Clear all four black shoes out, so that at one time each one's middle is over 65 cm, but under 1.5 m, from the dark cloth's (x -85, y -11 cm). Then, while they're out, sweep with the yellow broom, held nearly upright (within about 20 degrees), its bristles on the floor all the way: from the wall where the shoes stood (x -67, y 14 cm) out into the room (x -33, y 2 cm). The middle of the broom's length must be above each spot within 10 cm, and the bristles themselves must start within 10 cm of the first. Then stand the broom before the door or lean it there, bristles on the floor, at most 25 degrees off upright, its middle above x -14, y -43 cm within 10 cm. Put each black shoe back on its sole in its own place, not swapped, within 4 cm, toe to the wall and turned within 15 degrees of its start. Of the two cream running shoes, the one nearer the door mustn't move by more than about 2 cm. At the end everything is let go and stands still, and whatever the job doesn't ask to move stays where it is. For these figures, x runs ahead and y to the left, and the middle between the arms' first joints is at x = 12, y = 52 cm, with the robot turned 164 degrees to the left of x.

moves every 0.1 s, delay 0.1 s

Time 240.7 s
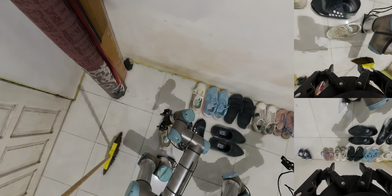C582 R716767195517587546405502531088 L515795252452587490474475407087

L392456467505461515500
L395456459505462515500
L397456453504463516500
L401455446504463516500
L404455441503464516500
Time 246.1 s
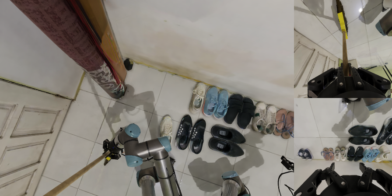C582 R716767195517587546405502531088 L436759204439564453561500421022

L564499593500534500490
L565500593500534500490
L565499594500535500490
L565499594500535500490
L565500594500535500490
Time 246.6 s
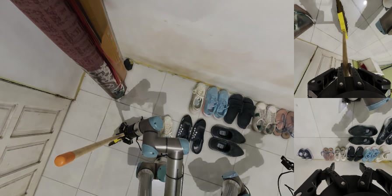C582 R716767195517587546405502531088 L455759232427564477530500405022

L565500595500534500490
L565500595500533500490
L565500595501530501490
L565500595501528501490
L565499596502524501490
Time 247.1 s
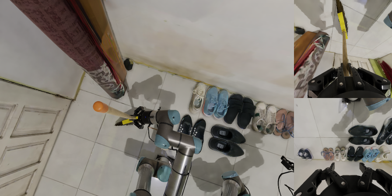C582 R716767195517587546405502531088 L474759260424565504495500400022

L564499596503521501490
L563499596504516501490
L563499596504513500490
L562499597505509500490
L561499597505506500490
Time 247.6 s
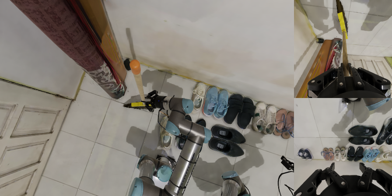C582 R716767195517587546405502531088 L493759289426564521475503403022

L561499597506504500490
L560500597506502501490
L558500595506501501490
L556500592506500501490
L548501578505500500490
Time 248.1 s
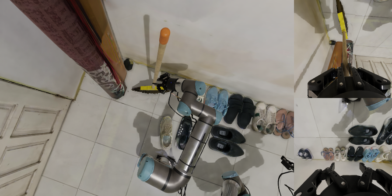C582 R716767195517587546405502531088 L511759318427562528471508405022

L540501565504500500490
L527501544
L516501528
L509500515
L504500508
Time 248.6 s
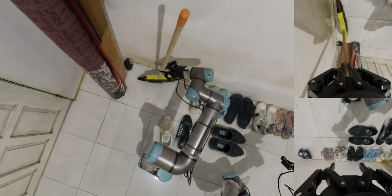C582 R716767195517587546405502531088 L522759335427561530471512405022

L502500504
L501500502
hold
hold
hold
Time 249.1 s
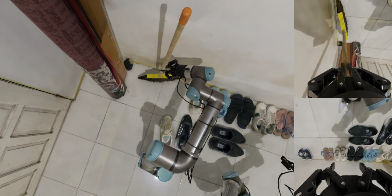C582 R716767195517587546405502531088 L523759337427561530471512405022

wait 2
L499509500
L499517499
L498522498
L497523495
L491518487
L487513478
L481509470
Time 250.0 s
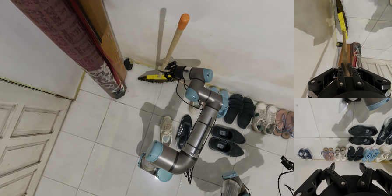C582 R716767195517587546405502531088 L523765336427561530471512405022

L477506463
L473504457
L471504451
L465503442
L461503435
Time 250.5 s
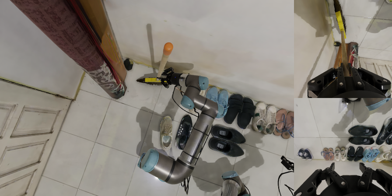C582 R716767195517587546405502531088 L516766325427561531471513405022

L457503429
L455502425
L454502423
L454502422
L454502422
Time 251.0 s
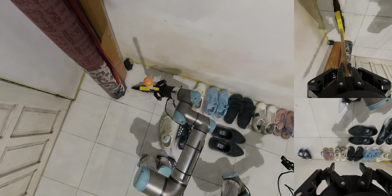C582 R716767195517587546405502531088 L504767304427561530471512405023

L454502422
L453502422
L453502422
L453502421
L454502421
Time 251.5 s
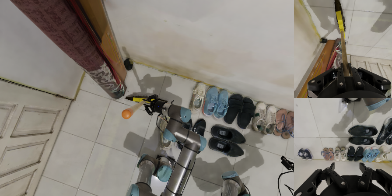C582 R716767195517587546405502531088 L490767281427561530471512405022

L454502422
L455502423
L460502432
L465502441
L476502459
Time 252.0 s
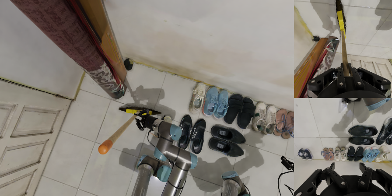C582 R716767195517587546405502531088 L476766259427561530471512405022

L484502474
L491501485
L496501492
L498501495
L499501497
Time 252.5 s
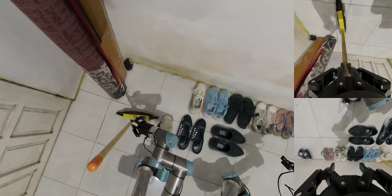C582 R716767195517587546405502531088 L472767251427561530471512405022

L499501498
hold
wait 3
L494491498
L488480496
L466475487499500500490
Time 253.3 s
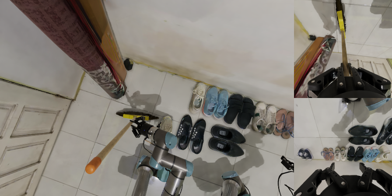C582 R716767195517587546405502531088 L471766250427561530471512405022

L447470479499500500490
L427476471498500500490
L413483464
L404489459497500500490
L399493457
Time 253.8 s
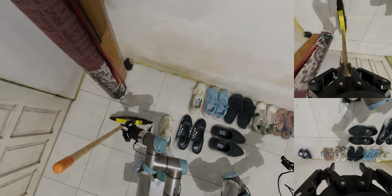C582 R716767195517587546405502531088 L454760243427562528471510405022

L397495455497500501490
L396496455497500501490
L395497454497500502490
L395497454497500502490
L394496454497500502490
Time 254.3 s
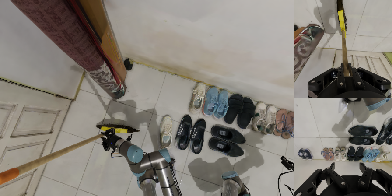C582 R716767195517587546405502531088 L424760231428564526471506404022

L394496454497500501490
L394496454497500501490
L394496454497500501490
L396497459497500501490
L398497464
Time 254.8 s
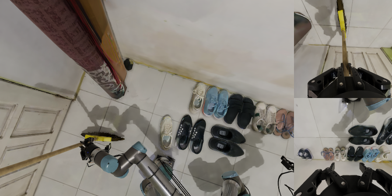C582 R716767195517587546405502531088 L393760217427565523471502404022

L412498476
L426498487
L449498494
L467498499
L482497500
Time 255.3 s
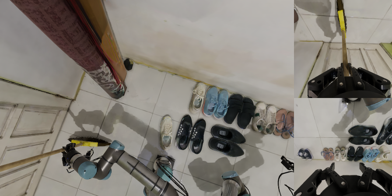C582 R716767195517587546405502531088 L369760210427565522471500404022

L490497501
L495497501
L497497501
L498497501
L499498501
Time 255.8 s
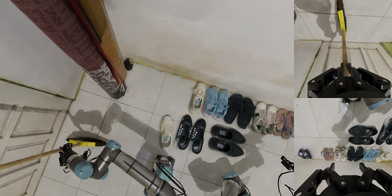C582 R716767195517587546405502531088 L365759211427565522471500404022

hold
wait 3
L501499500499500503490
L501498500499500505490
L501497500499500508490
L500495500499500510490
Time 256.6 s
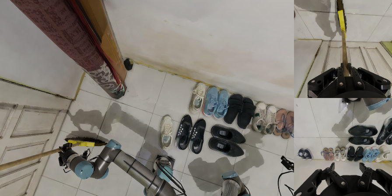C582 R716767195517587546405502531088 L365759211426563522471500404022

L500494500500500511490
L500494499500501511490
L500494499500501512490
L501494499500501512490
L501497500500500511490
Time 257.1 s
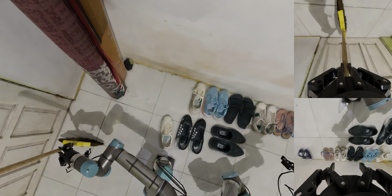C582 R716767195517587546405502531088 L365757211419554522471496404022

L501501500500500509490
L501502500500500506490
L501502500500500504490
L500503500500500502540
L500503500499500501540
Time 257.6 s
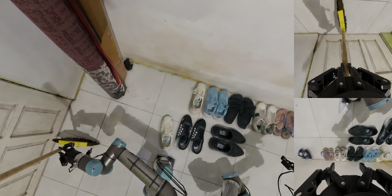C582 R716767195517587546405502531088 L365757211415547522472494404022

L500503500499500501540
L500503500499500500540
L500503500499500500540
L500503500500500500528
L500503500500500500513
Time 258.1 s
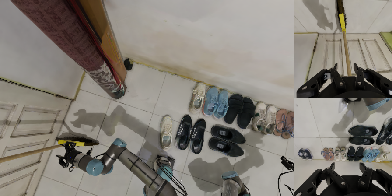C582 R716767195517587546405502531088 L365757211414546522472493404062

L500503500500500500513
L500502500500500499506
hold
hold
hold
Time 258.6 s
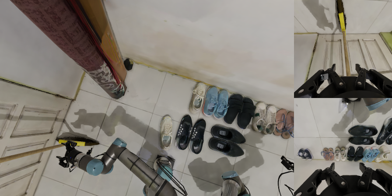C582 R716767195517587546405502531088 L365758211414547522472493404075

hold
hold
hold
hold
hold
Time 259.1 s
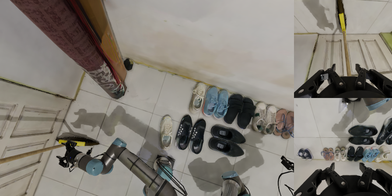C582 R716767195517587546405502531088 L365758211415547522472494404075

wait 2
L513498497
L526497494
L549495490
L568494488500501500500
L577500507500505498473
L581507527500509496473
L577516552500513493473
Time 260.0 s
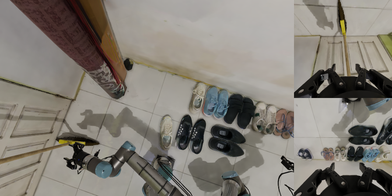C582 R716767195517587546405502531088 L379756209415547523471494405075

L573522570499516491490
L570526582499517490487
L568528588499518489500
L571529589499519489500
L573530588499519489500
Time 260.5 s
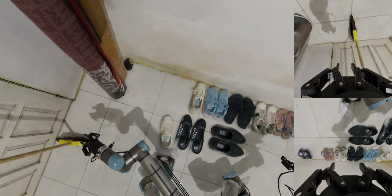C582 R716767195517587546405502531088 L401762229424554536456497410048

L579530584498520489500
L583530581497519489500
L587530575497519489500
L591531571496519489500
L595531566496519489500
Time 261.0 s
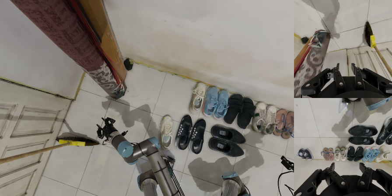C582 R716767195517587546405502531088 L424771255439563548439501421048

L598531562495519489500
L601530556494519489500
L603530552494519489500
L605530546493519489500
L607530542493519490500
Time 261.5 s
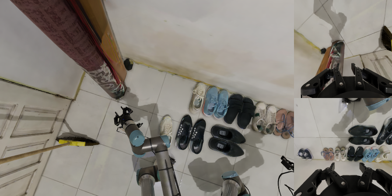C582 R716767195517587546405502531088 L453779273457572555425506434048

L610530535492519490500
L611530530492518491500
L613530523491518491500
L614530517490518492500
L615530509490518493500
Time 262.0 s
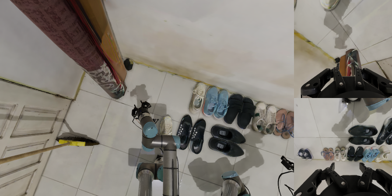C582 R716767195517587546405502531088 L486788284476579556414509449048

L615531502489518493500
L615530494489518494500
L615530488488518494500
L614529481488518495500
L613529475488518496500
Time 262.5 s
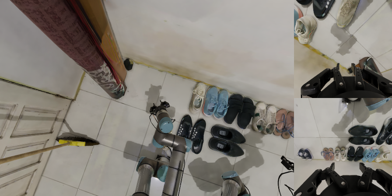C582 R716767195517587546405502531088 L520797285492586550407511465048

L610529468487518497500
L608528462487518498500
L605528454487519499500
L602528447486519500500
L598528439486518501500
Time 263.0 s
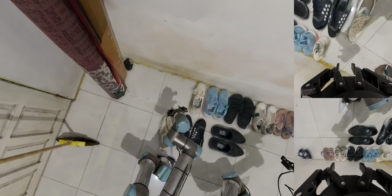C582 R716767195517587546405502531088 L553805276503592539402511481048

L594527433486518502500
L590527427486518503500
L586526423486518504500
L580525417487518505500
L576525413487518506500
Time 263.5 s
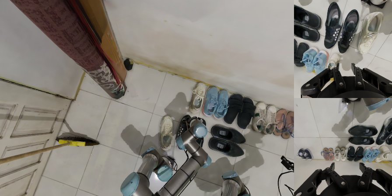C582 R716767195517587546405502531088 L582813256507597524400508499048

L568525407487518507500
L562524403488519508500
L553525398488519509500
L547525395489519510500
L538538403490517510500
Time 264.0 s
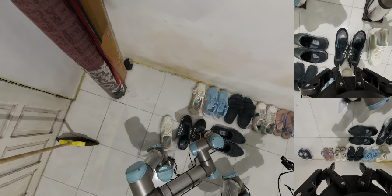C582 R716767195517587546405502531088 L602820228504599510402502517048

L530550413492515510500
L520555436494511508500
L512555457496507505500
L506541475498504503500
L502528487
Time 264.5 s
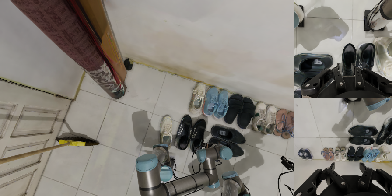C582 R716767195517587546405502531088 L611833205496600502405496531048

L501516493
L500509496
L500505498
L499503498
L499501499
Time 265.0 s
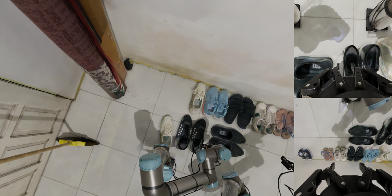C582 R716767195517587546405502531088 L612838203495600502405495532048

hold
hold
L500509498
L501518497500501500500
L501529497
L501537497
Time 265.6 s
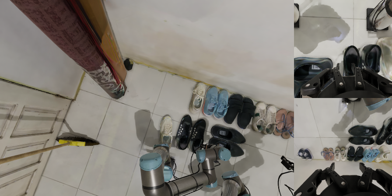C582 R716767195517587546405502531088 L612840202495600502406495532048

L500541498
L499543499
L499541500
L498539500
L499528500
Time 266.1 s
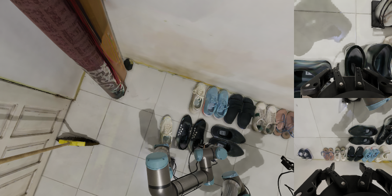C582 R716767195517587546405502531088 L612852202495600502406495533048

L499519500
L500510500500501500460
L500504501500501500460
L500501501500501500460
hold
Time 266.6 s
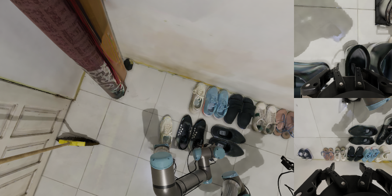C582 R716767195517587546405502531088 L611858202495600502406495533041

L500500501500500500466
L500500501500500500482
L500500500500499500486
L500500500500499500486
L501486500500499500486
L501472500
L501446500
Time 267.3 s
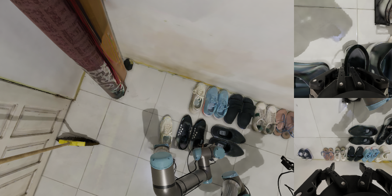C582 R716767195517587546405502531088 L611857202495600502406495534013

L501423500
L497406503
L493395506
L473408524
L455424540
